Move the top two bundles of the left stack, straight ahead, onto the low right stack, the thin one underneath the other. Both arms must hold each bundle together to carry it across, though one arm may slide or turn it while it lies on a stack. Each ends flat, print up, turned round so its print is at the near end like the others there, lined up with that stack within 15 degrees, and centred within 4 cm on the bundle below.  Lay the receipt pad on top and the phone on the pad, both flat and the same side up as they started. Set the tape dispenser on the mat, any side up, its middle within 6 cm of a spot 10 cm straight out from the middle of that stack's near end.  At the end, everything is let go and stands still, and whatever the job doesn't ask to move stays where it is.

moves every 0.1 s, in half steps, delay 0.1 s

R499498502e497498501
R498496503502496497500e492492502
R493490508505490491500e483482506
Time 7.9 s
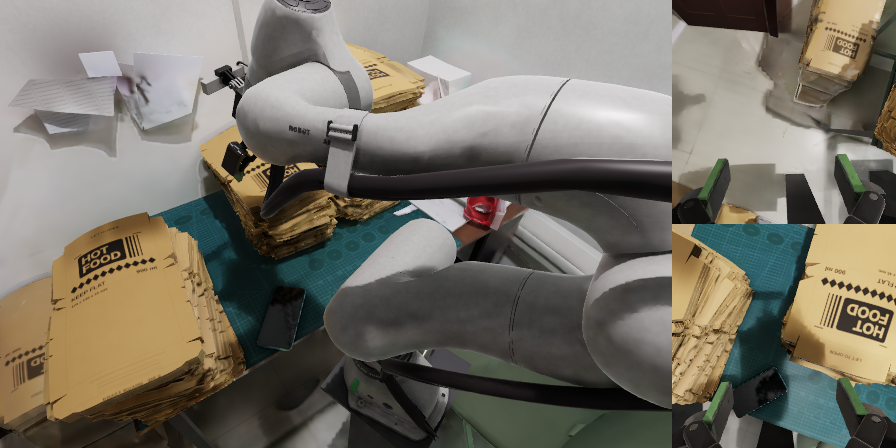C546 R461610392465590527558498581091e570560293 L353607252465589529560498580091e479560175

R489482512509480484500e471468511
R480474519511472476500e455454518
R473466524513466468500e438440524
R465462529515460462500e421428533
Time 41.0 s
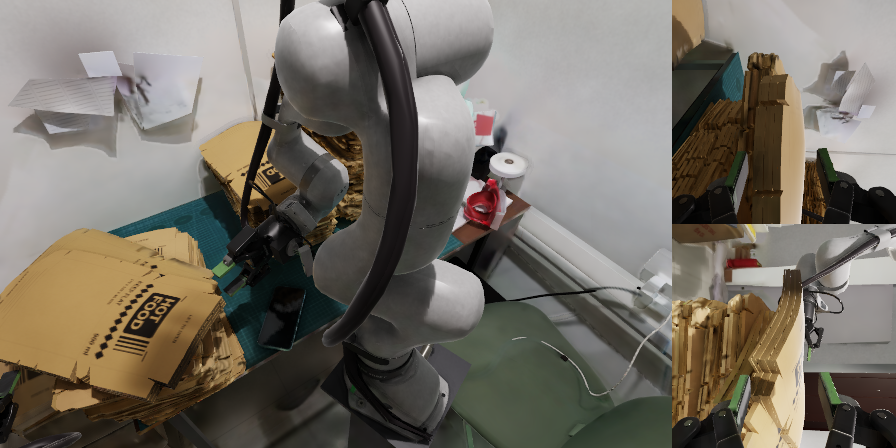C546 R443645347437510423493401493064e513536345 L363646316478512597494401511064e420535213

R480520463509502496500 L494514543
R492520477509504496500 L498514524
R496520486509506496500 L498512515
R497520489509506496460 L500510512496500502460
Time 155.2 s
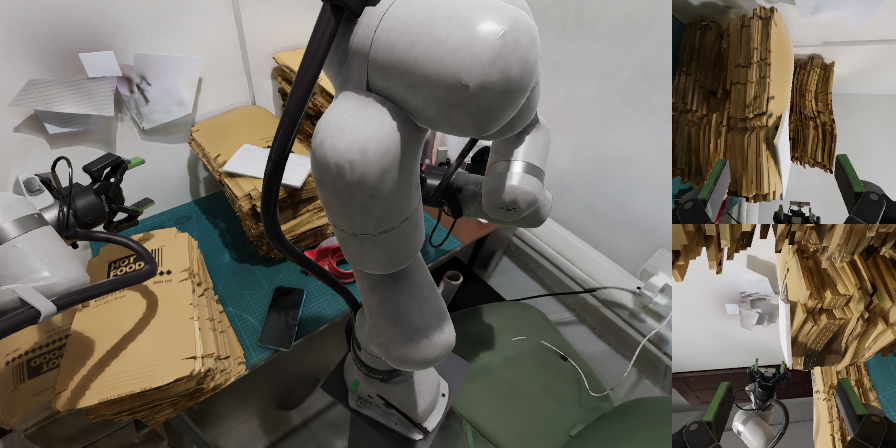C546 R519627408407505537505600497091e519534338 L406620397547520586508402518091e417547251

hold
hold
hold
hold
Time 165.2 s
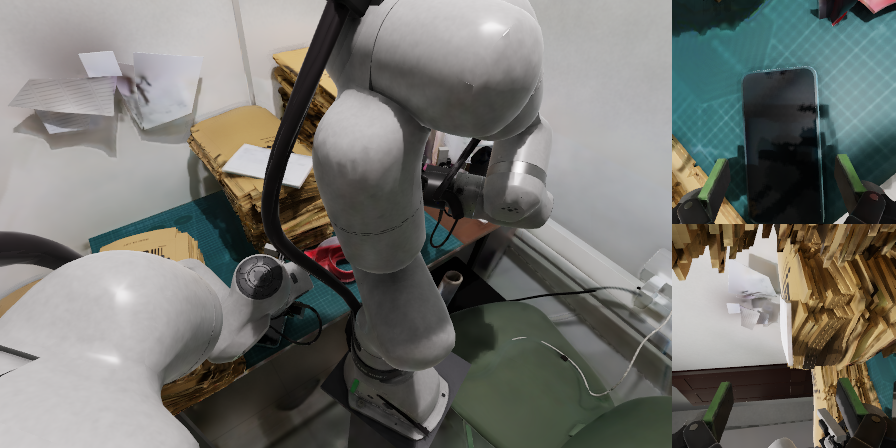C546 R519627408407505537504600498091e519534338 L462691363489591540597519484091e455556259

L502538529
L502540529
L502542529
L502540529
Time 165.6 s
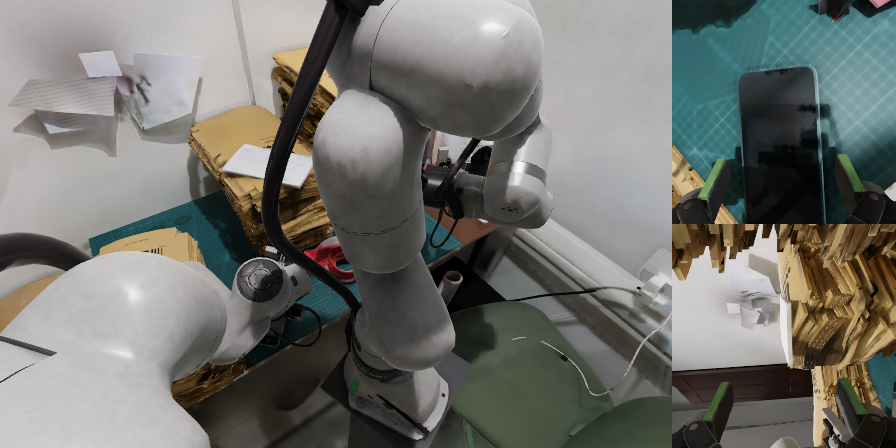C546 R519627408407505537504600498091e519534338 L462693363489591540597519483091e455557260

L502540529
L502540529
L500538528
L500540528
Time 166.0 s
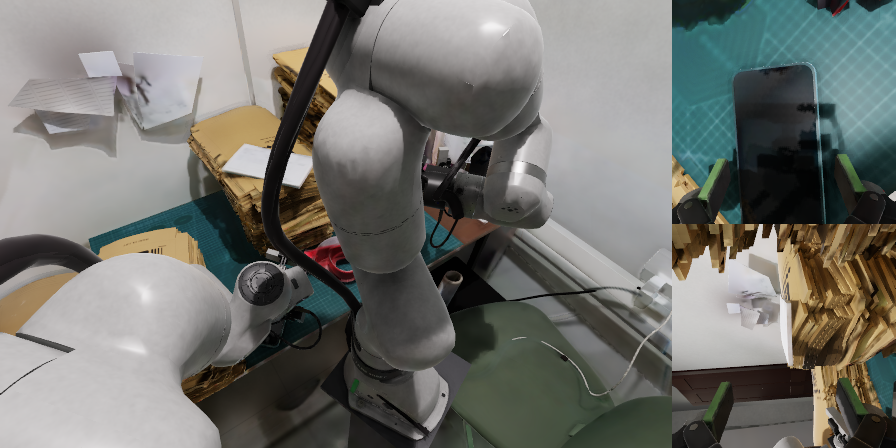C546 R519627408407505537504600498091e519534338 L462695363489591540597519482091e456559262

L500542528
L500540528
L500542528
L500542528
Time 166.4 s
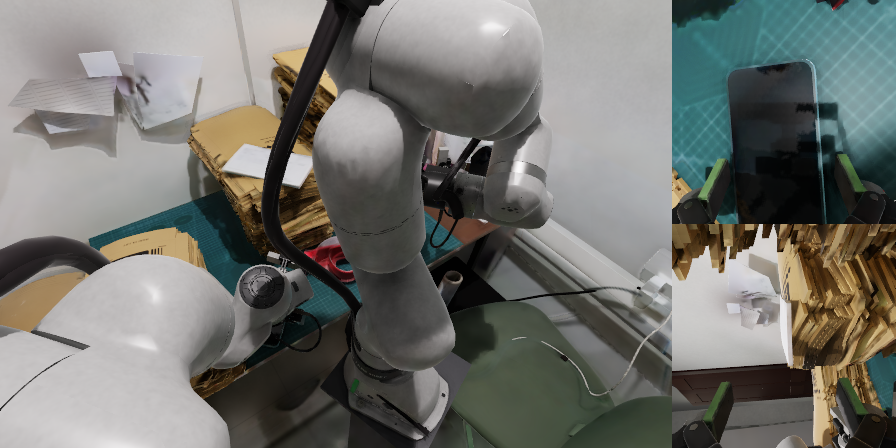C546 R519627408407505537504600498091e519534338 L462698363489591540596519482091e457560263

L500540528
L500544525
L500550525
L501552523
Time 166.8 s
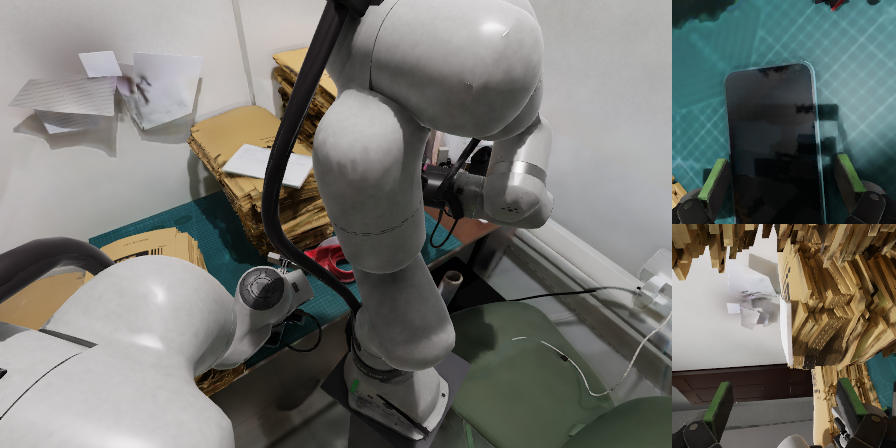C546 R519627408407505537504600498091e519534338 L463698364490591541596519481091e457561263

L494550527
L500500500500500500500
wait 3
L491498508500498500500
L485496514498496499500
L480494519
L477498519498496496500
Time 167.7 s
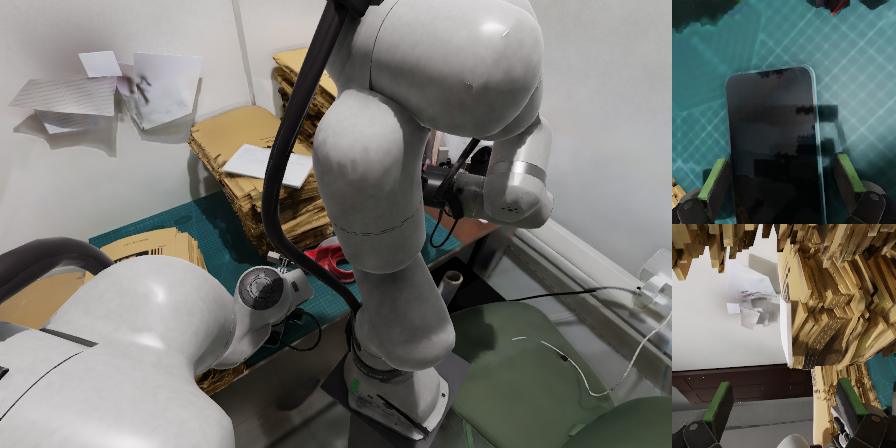C546 R519627408407505537504600498091e519534338 L462698365490591541597519482091e456561264

L478502518497496494500
L482504515497498494500
L488508514495500485500
L494512515494500478500
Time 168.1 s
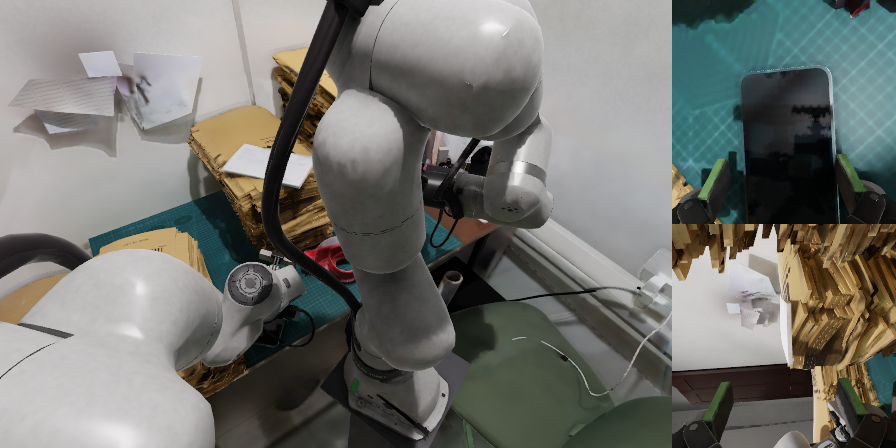C546 R519627408407505537504600498091e519534338 L459698365492591540597515483091e451560265

L497514514494500471500
L496514516495498469500
L496508519498498476500
L497506517500498484500
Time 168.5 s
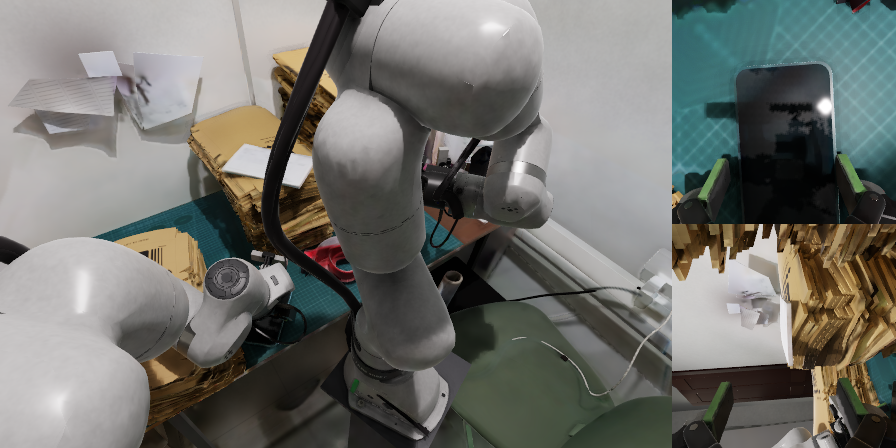C546 R519627408407505537504600498091e519534338 L458699365505593537598502482091e440560268

L503506515500498491500
L509508512501498494500
L510510510
L507510511
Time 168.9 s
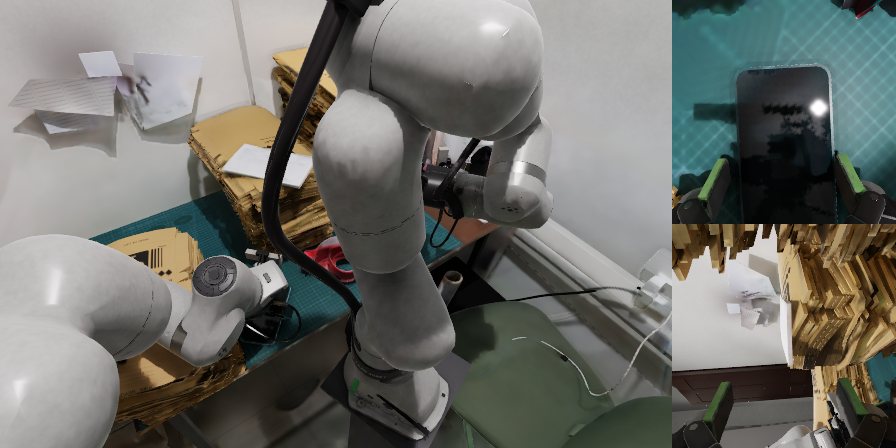C546 R519627408407505537504600498091e519534338 L458698366507593537598500483091e436560269

L503510511
L501512510
L500512509
L500510509
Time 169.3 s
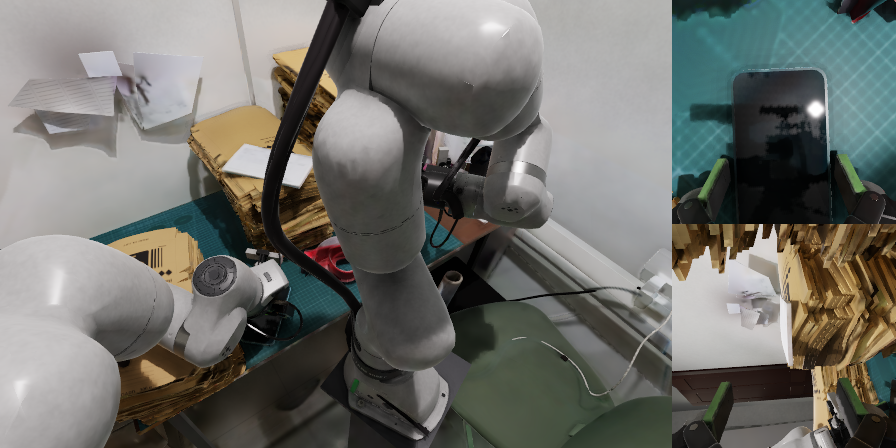C546 R519627408407505537504600498091e519534338 L459699366507593537599499483091e436561269

L500508509
L500502507
L501500505
hold
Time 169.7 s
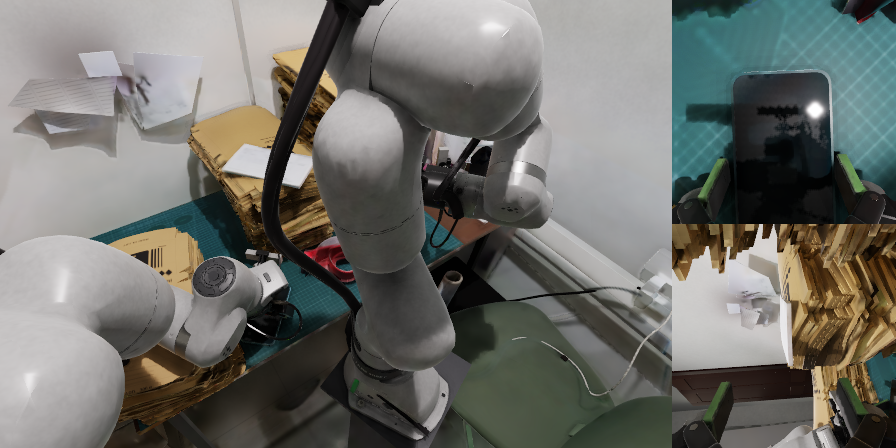C546 R519627408407505537504600498091e519534338 L459700367508592537599498483091e436562270

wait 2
L498498496
L498498496
L498498496
L498498496
L498498496
L498498496
L499498497
L500498496
L500498496
L502496497
L503494495
L503494495499500502460
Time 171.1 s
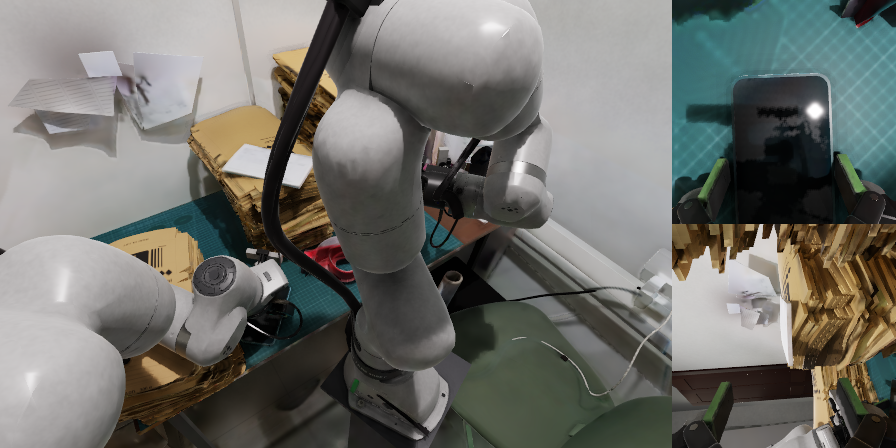C546 R519627408407505537504600498091e519534338 L459700367508592537599498483091e436562270

L503494495499500502460
L503494495499500502460
L502500492497500501460
L503498495497500501460
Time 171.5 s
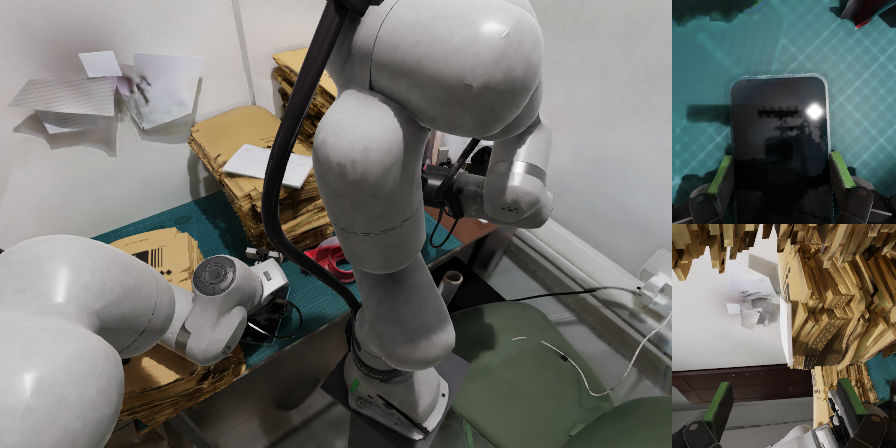C546 R519627408407505537504600498091e519534338 L459700367508592537599499483082e436562270

L503498495497500501460
L503498495
L502498497
hold
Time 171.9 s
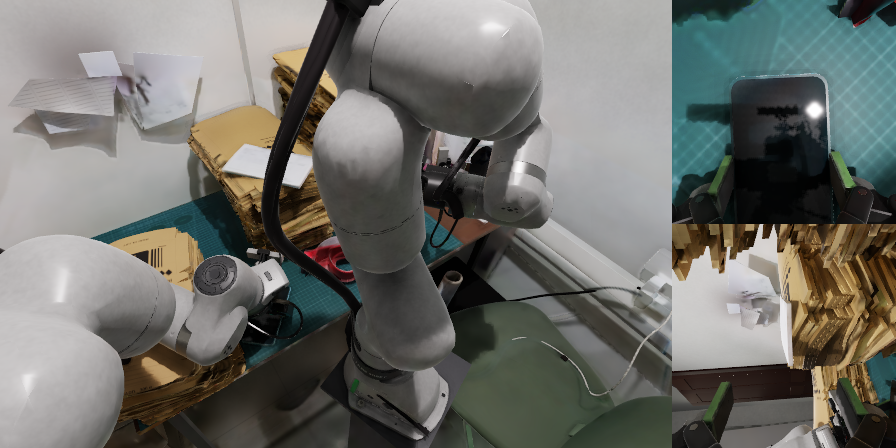C546 R519627408407505537504600498091e519534338 L459700367508593537599499483082e436562270

hold
L500474500
L502450504
L503414506
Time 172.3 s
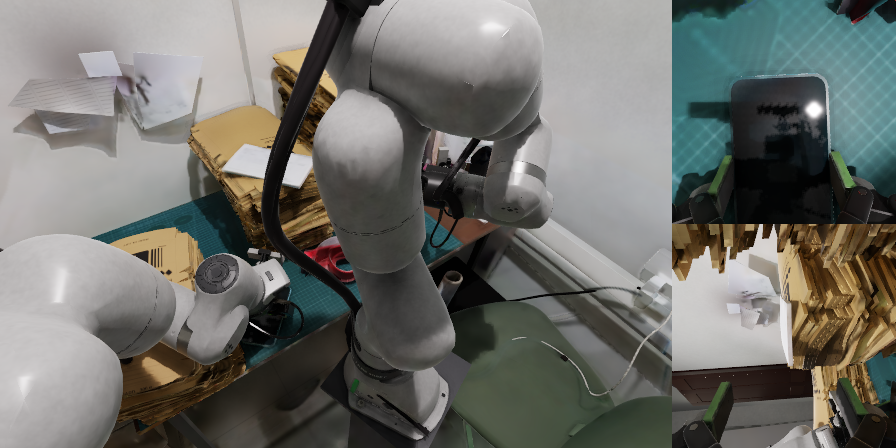C546 R519627408407505537504600498091e519534338 L460698366507593535599499483082e435559268

L503382511
L499356511
L495344509
L492384502
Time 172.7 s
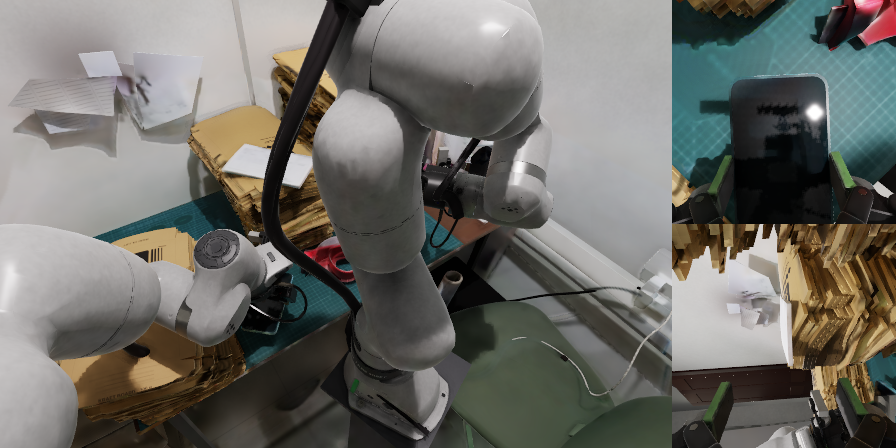C546 R519627408407505537504600498091e519534338 L462682369507593535599499483082e434554262

L490432497
L491474495
L494498499
L495504504
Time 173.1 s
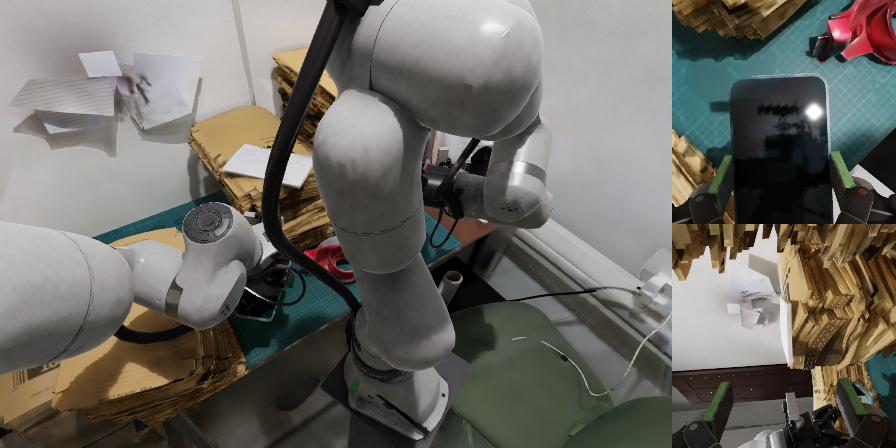C546 R519627408407505537504600498091e519534338 L461673367506593535599500483082e433548255

L495500509
L496496511506500497490
L498496512506500497490
L501498510
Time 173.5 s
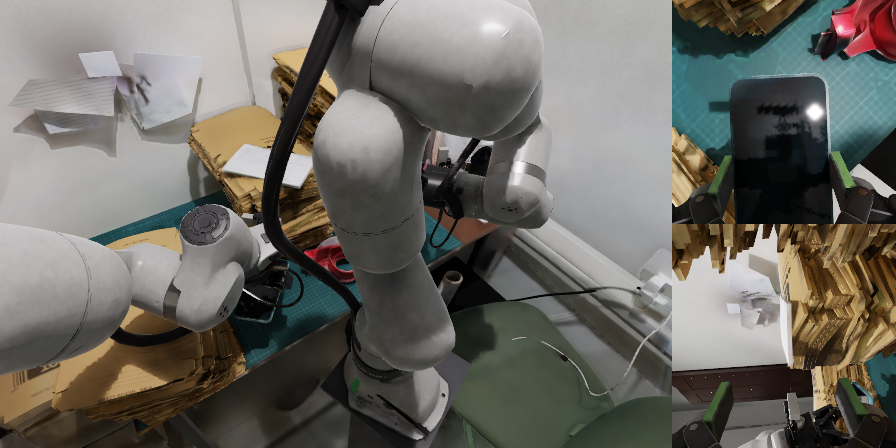C546 R519627408407505537504600498091e519534338 L460673368507593536599499483082e432548255

L504500505
L505502503
L503504502
L502504501
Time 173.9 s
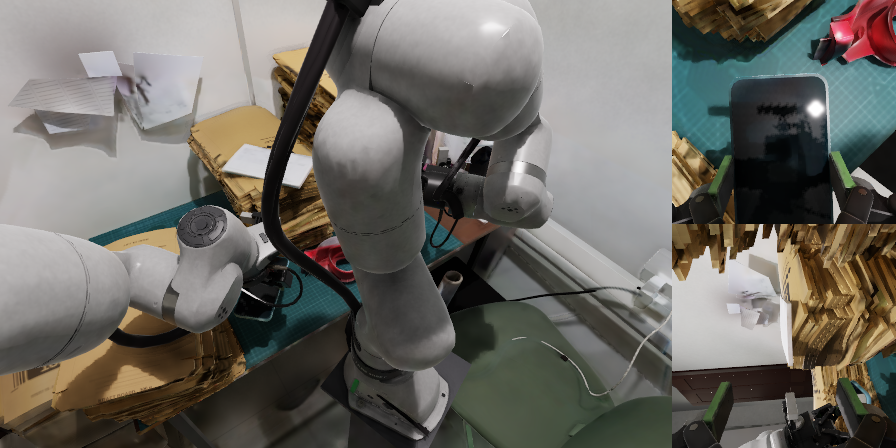C546 R519627408407505537504600498091e519534338 L461673368508593537599499483082e432548255

hold
hold
hold
hold
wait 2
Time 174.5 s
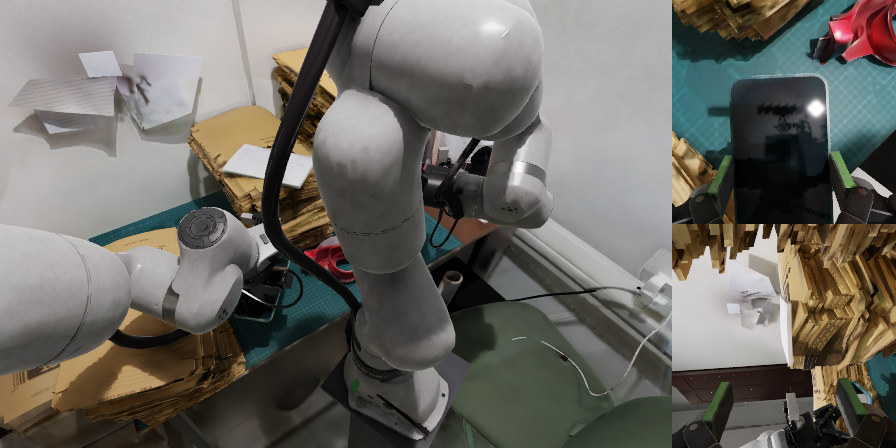C546 R519627408407505537504600498091e519534338 L461673368508593537599498483082e432548255

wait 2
L498452503
L498406503
L499362502
L494332494497500505490
L490318485496498507490
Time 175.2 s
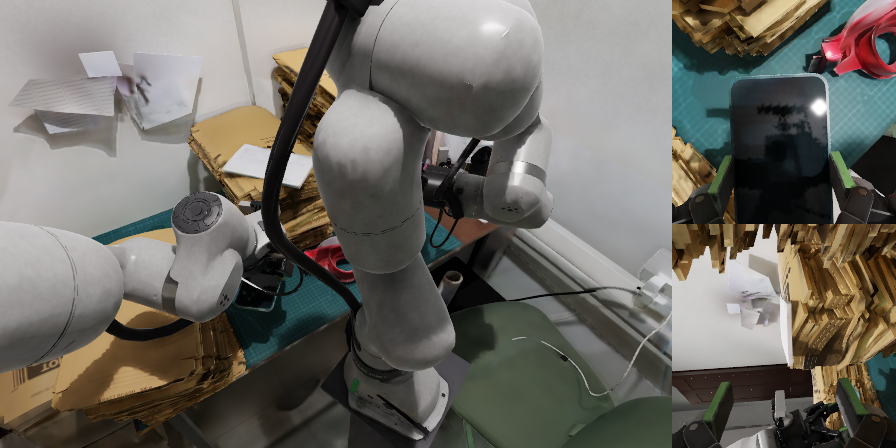C546 R519627408407505537504600498091e519534338 L462657371509592538599497484082e432545249

L490318481496498507490
L492326482497498505490
L492334486
L492350514
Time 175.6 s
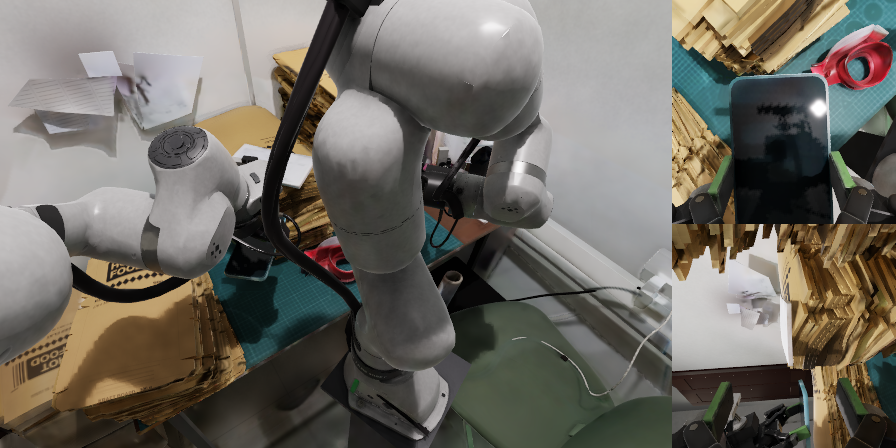C546 R519627408407505537504600498091e519534338 L461632371507592539599498485082e433540239

L493364544496496502490
L494406570496496502490
L495444589496494502490
L493478604495494501490
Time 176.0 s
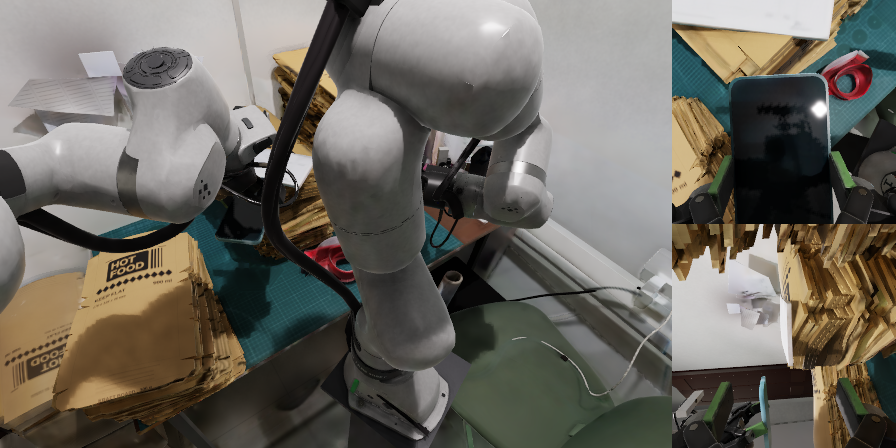C546 R519627408407505537504600498091e519534338 L462616379508592539599498486082e433540240

L493500588494494503490
L493508593495492504490
L493508597496492507490
L493502602496490507490
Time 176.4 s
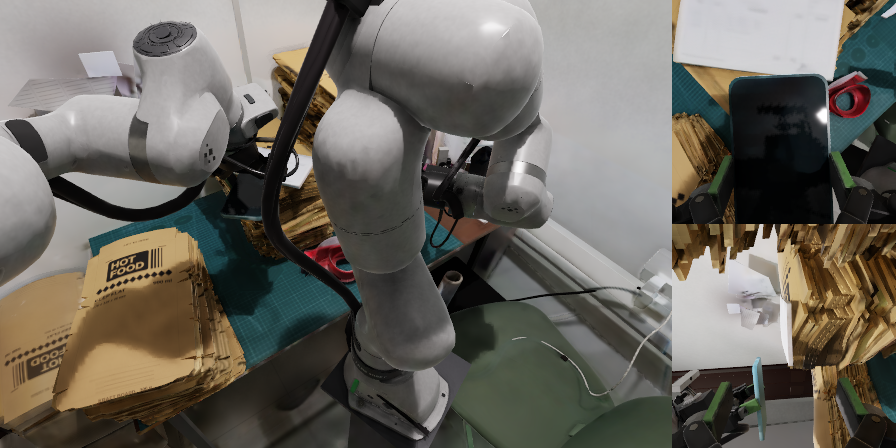C546 R519627408407505537504600498091e519534338 L462617391508592538599496487082e432546251

L492498583498492508490
L492498587498492508490
L491498592498490508490
L491496601498490508490
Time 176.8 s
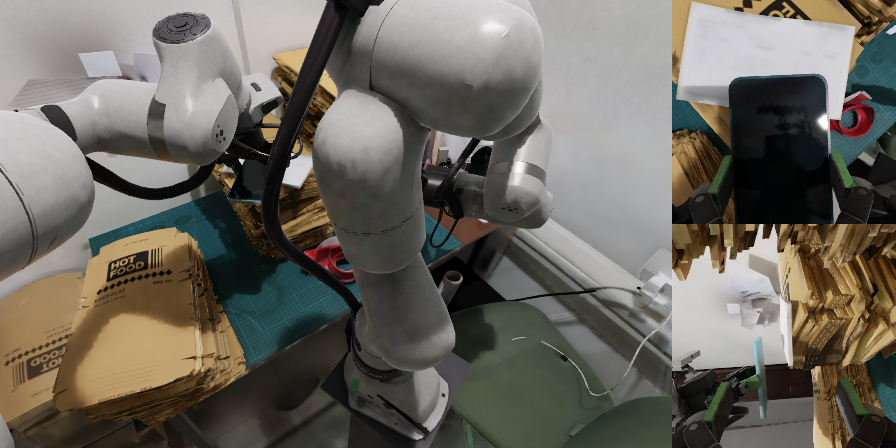C546 R519627408407505537504600498091e519534338 L462618402508592538599496488082e433554262

L491496585498490508490e508580583
L491504589498490508490
L492510595499490506490
L492512599500490504490
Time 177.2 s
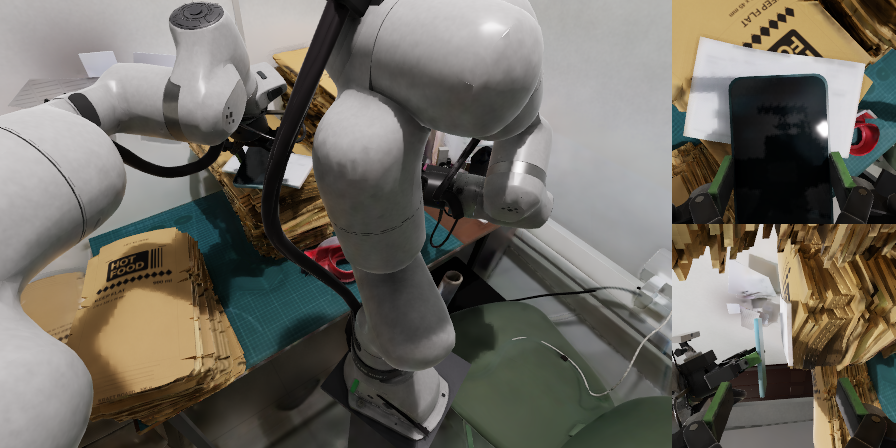C546 R519627408407505537504600498091e519534338 L462619412507593537599497490082e434564271

L492532590501490505490
L492556578501492505490
L493558553500492507490
L490546533500494509490
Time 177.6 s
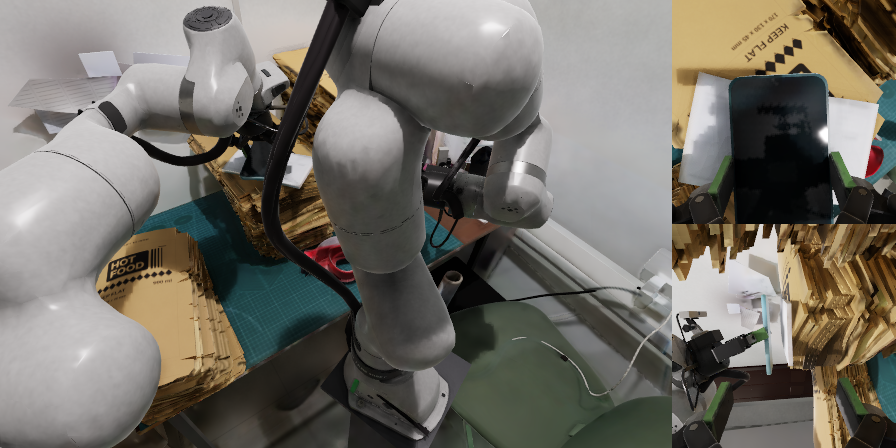C546 R519627408407505537504600498091e519534338 L462628424508593537600495492082e436579281

L488528516501494510490
L487514506500496512490e509512505
L486500501500496512490
L486496501501496510490
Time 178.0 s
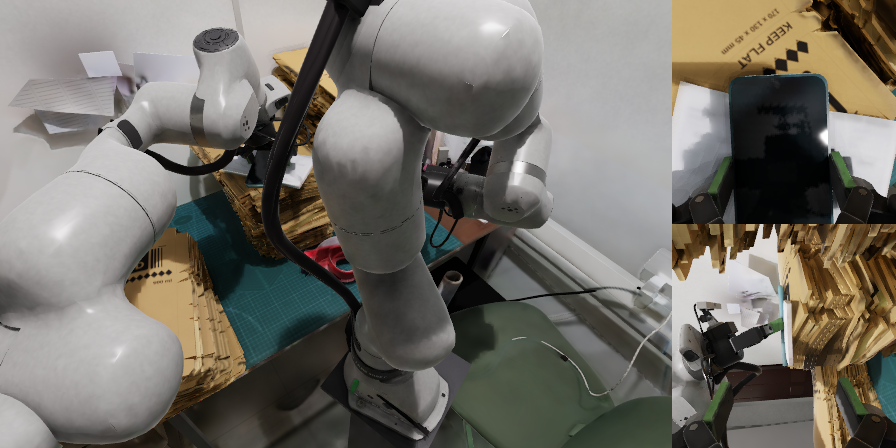C546 R519627408407505537504600498091e519534338 L462632425508593537600495492082e437584284

L486494501501496510514
L486494501501496510509
L486494501501496510509
L486494501501496510506
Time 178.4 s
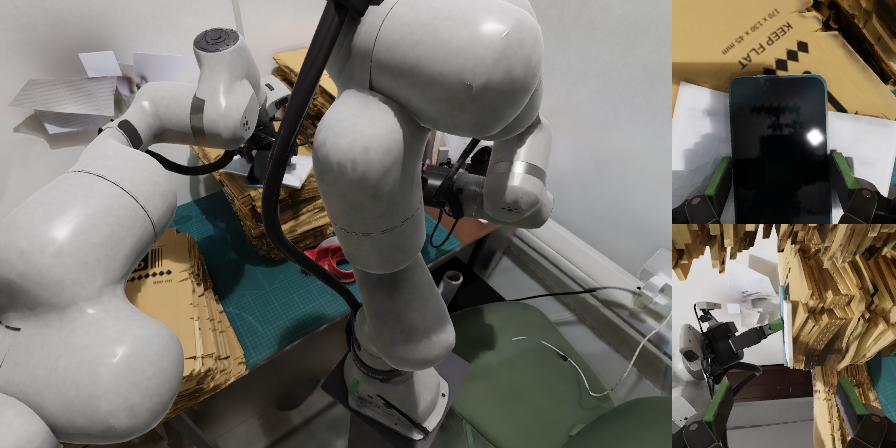C546 R519627408407505537504600498091e519534338 L462631425507593537600496492091e437584284

L489496499501496510500
L495500497500496507500
L500500496
L500502496
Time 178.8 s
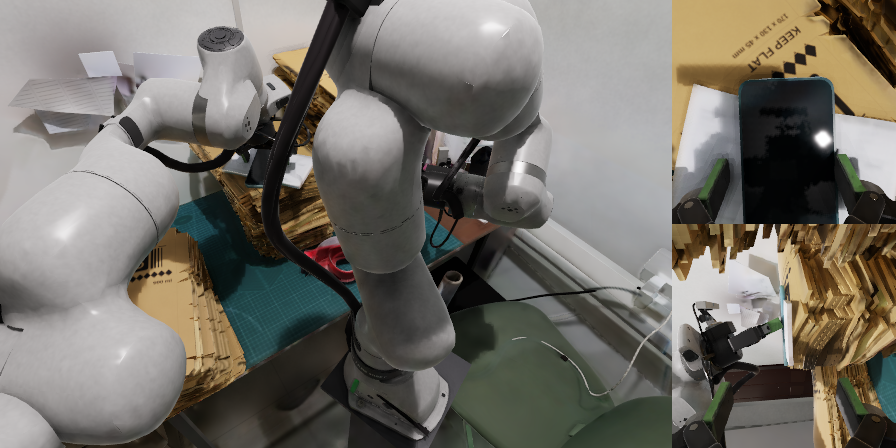C546 R519627408407505537504600498091e519534338 L461631426503592538600500493091e438584284

L499502495
L498502496
L498502496
L498474492
L499444486
L496418470
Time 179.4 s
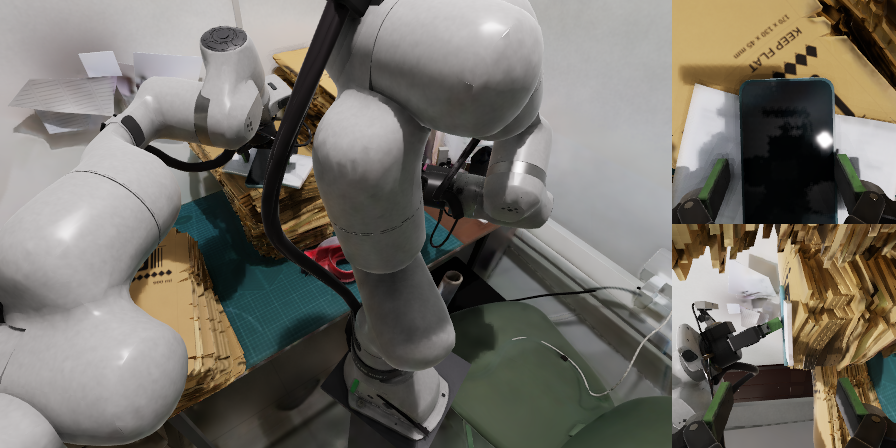C546 R519627408407505537504600498091e519534338 L461627425502592538600500494091e438581283

L495400456
L492398426
L486404395
L482410370493500496500
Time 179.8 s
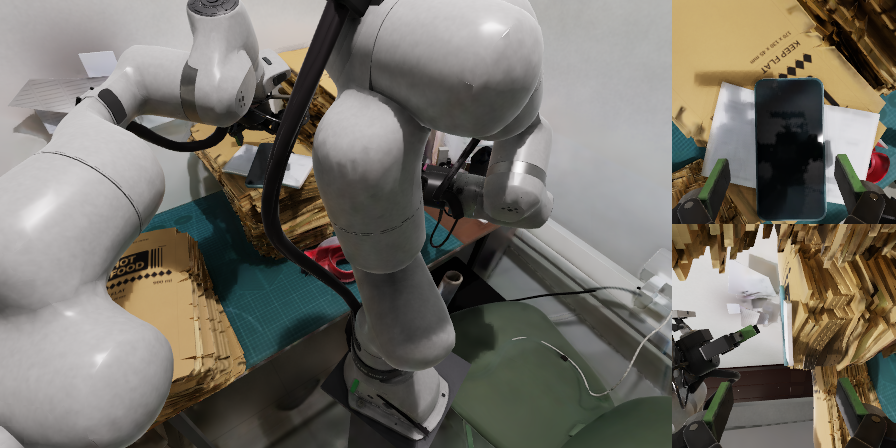C546 R519627408407505537504600498091e519534338 L459611418500592540600502495091e436570275

L483414357493502496500
L492444385494502494500
L501478422497502494500
L512504459498504492500
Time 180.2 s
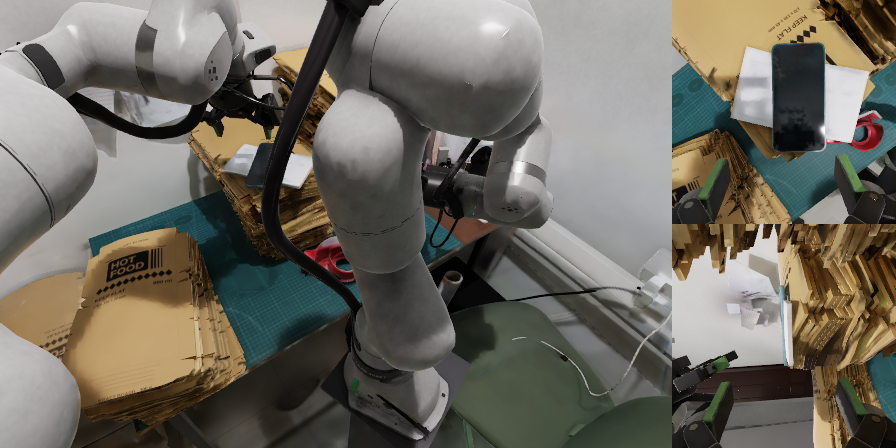C546 R519627408407505537504600498091e519534338 L455600404498593538600504496091e433556265

L518518485499504490500
L519518499499504490500
L519510504501504489500
L514502503502502492500
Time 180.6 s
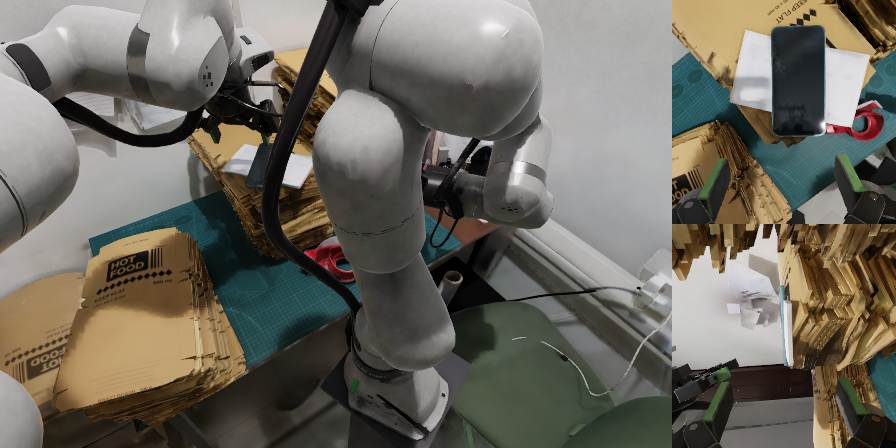C546 R519627408407505537504600498091e519534338 L456602402501593537600501495091e433553261

L508498502501502494500
L504496500
L502496501
hold
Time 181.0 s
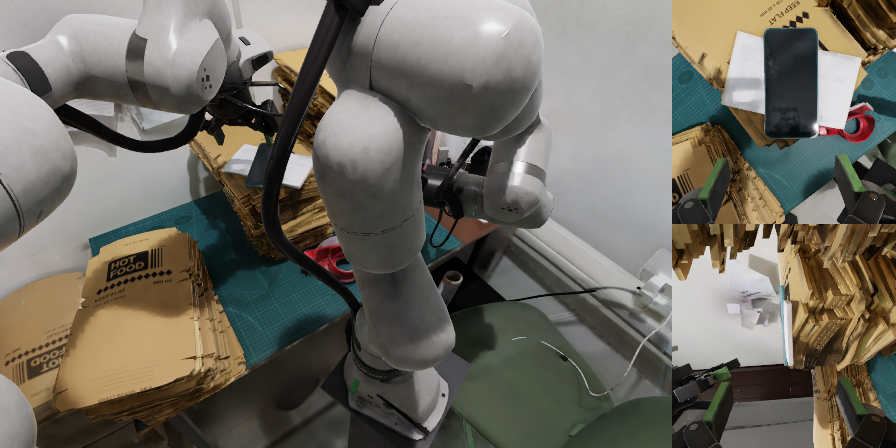C546 R519627408407505537504600498091e519534338 L457602402503593537600499495091e432553261

hold
hold
hold
hold
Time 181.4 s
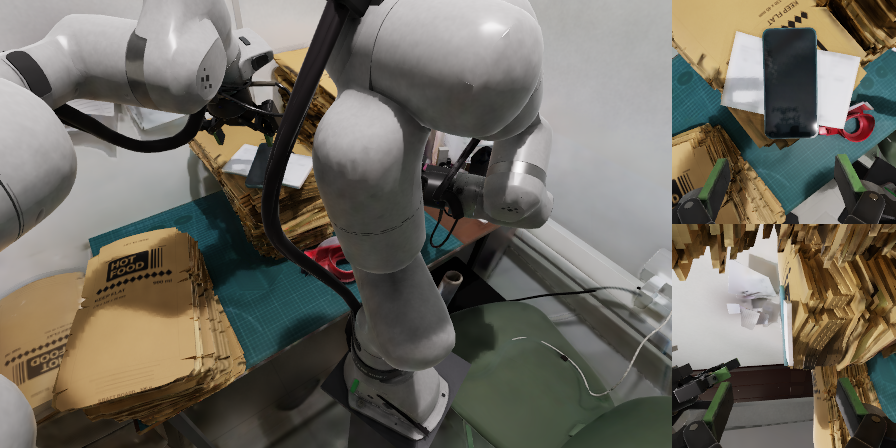C546 R519627408407505537504600498091e519534338 L457602402503593537600499494091e432553261

hold
hold
hold
hold
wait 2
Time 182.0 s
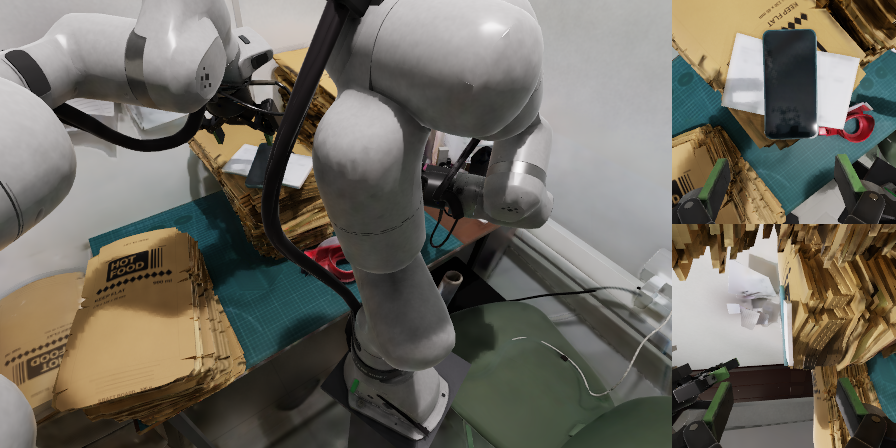C546 R519627408407505537504600498091e519534338 L457602402503593538600499494091e432553261

hold
hold
hold
hold
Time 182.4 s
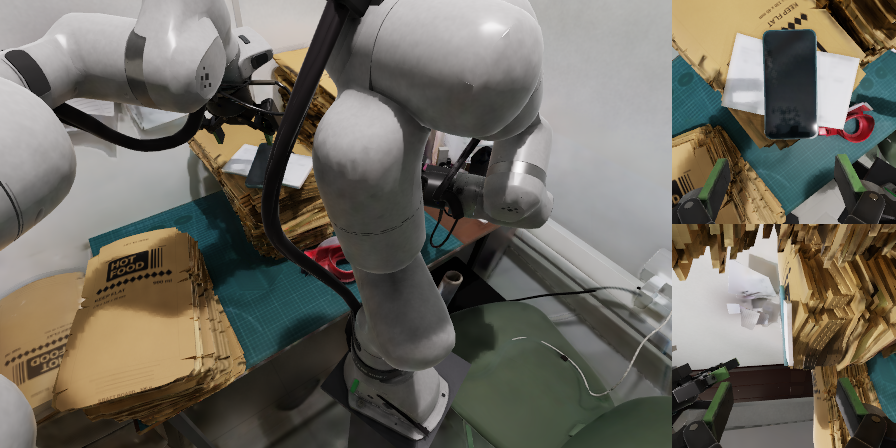C546 R519627408407505537504600498091e519534338 L457602402503593538600499494091e432553261

hold
hold
hold
hold
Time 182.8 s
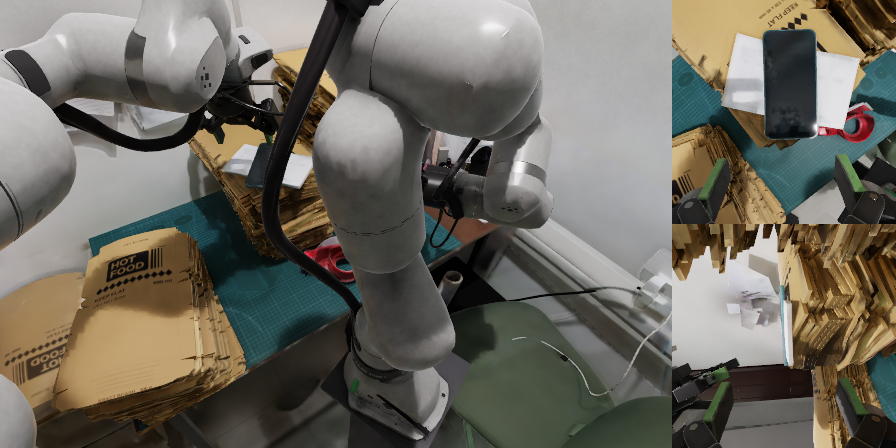C546 R519627408407505537504600498091e519534338 L457602402503593538600499494091e432553261

done
